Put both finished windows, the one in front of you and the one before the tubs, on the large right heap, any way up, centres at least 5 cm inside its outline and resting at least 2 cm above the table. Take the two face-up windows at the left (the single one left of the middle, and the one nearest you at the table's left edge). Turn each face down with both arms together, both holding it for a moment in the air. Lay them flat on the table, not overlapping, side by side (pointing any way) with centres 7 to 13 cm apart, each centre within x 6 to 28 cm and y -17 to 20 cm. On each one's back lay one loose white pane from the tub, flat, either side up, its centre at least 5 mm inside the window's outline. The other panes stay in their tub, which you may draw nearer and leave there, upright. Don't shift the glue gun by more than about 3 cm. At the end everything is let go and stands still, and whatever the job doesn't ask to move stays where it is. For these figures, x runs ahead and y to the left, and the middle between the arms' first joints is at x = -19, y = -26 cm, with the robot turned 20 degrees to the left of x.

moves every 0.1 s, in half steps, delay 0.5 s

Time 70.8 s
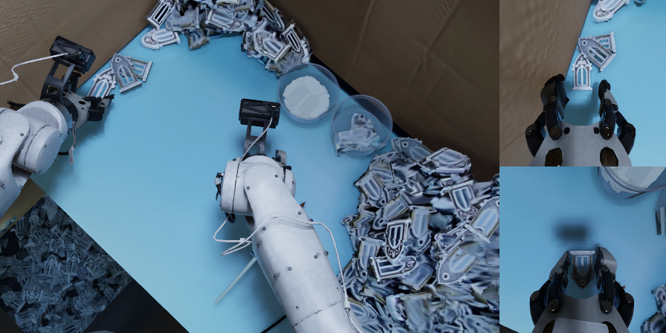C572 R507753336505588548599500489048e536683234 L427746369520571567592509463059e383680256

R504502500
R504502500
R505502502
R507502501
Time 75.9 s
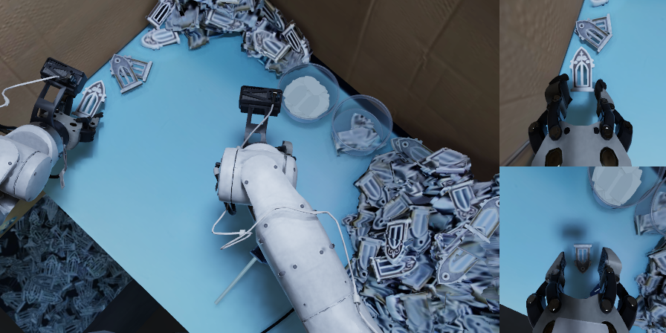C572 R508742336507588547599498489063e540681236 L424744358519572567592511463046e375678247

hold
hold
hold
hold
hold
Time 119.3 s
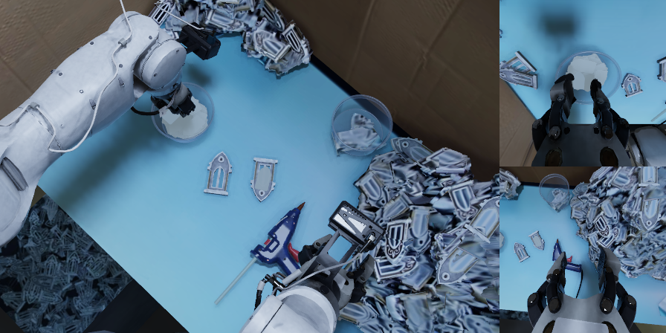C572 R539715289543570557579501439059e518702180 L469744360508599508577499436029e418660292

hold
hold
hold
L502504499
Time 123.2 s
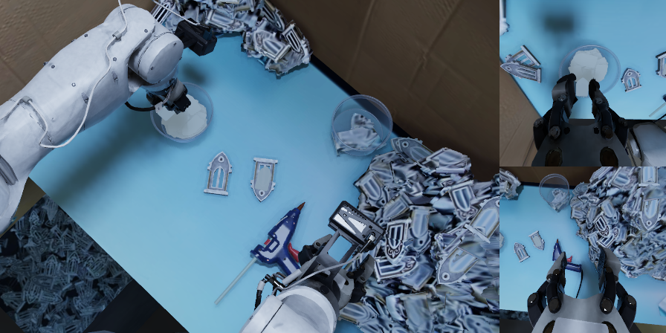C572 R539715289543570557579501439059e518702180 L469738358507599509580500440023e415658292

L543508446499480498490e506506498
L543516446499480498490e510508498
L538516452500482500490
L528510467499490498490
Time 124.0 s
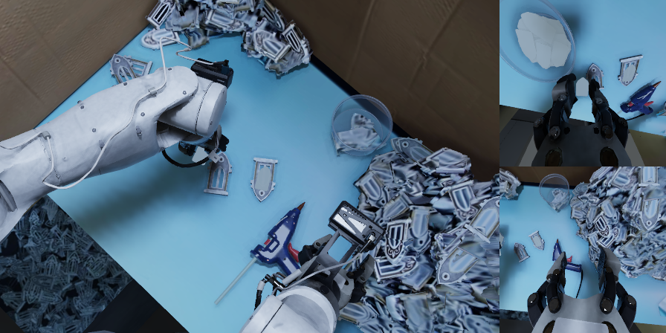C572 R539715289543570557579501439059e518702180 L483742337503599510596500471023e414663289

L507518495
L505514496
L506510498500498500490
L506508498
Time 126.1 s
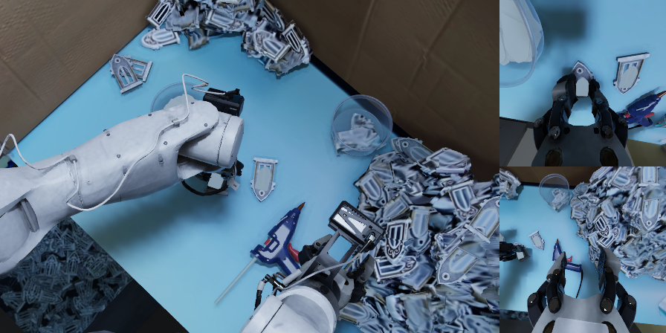C572 R539715289543570557579501439059e518702180 L488753331503599510597499474022e419669286

hold
L500498500500500500515
L500498500500500500515
L500486500504500498510
L499474498506500498500
L495456504512500497500
L493442509516502496500
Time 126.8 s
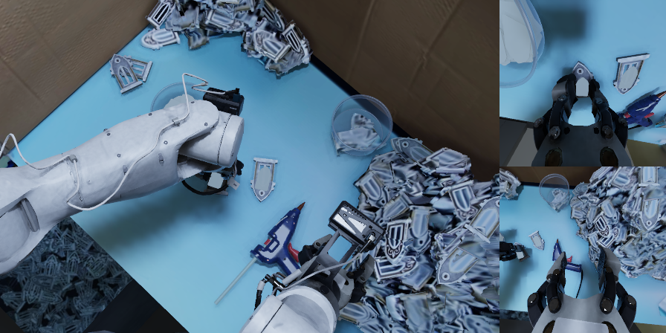C572 R539715289543570557579501439059e518702180 L488753331503599510597499474026e419669286

L478436531521508493500
L462438548525512492500
L449440560525512492500e431490485
L449444560525512492500e433494480
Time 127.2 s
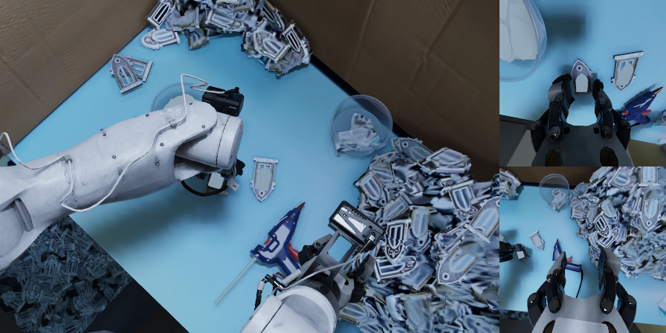C572 R539715289543570557579501439059e518702180 L488748331505599515597499475036e415668286

L468470533513506495500
L487490510
hold
hold
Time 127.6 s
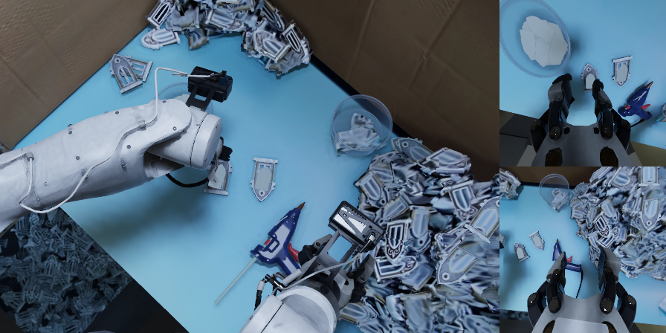C572 R539715289543570557579501439059e518702180 L481735340511595530594499467036e405665286

hold
hold
hold
hold
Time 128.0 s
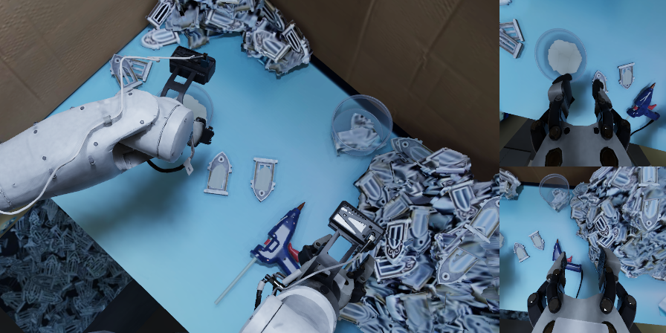C572 R539715289543570557579501439059e518702180 L478731344514592535593499464036e399664285

hold
hold
hold
hold
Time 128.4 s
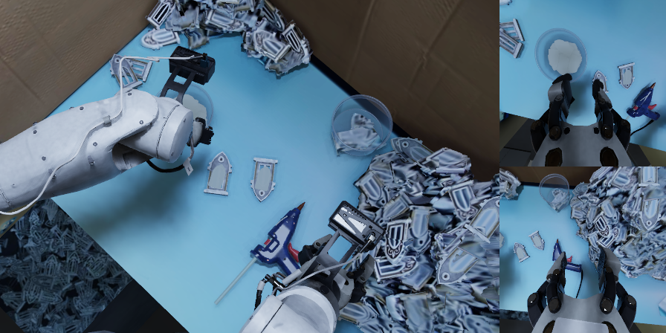C572 R539715289543570557579501439059e518702180 L478731344514592535593499464036e398664285

hold
hold
hold
hold
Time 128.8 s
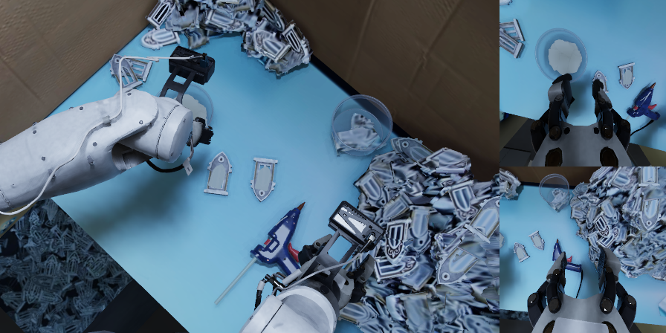C572 R539715289543570557579501439059e518702180 L477731344514592535593499464036e398664285

done
